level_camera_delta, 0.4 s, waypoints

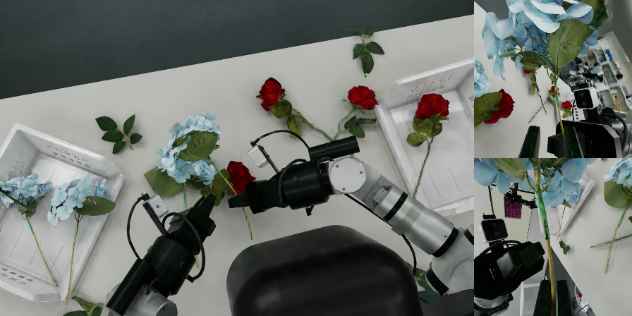R -3 920 173, -92 35 -17, 30 92 27, 3. L -61 898 169, 46 27 85, 48 -87 2, 21. Camera 1158, 0 96 28, 100 0 0

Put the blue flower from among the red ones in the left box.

R500500500500500500497 L530508557492471513501
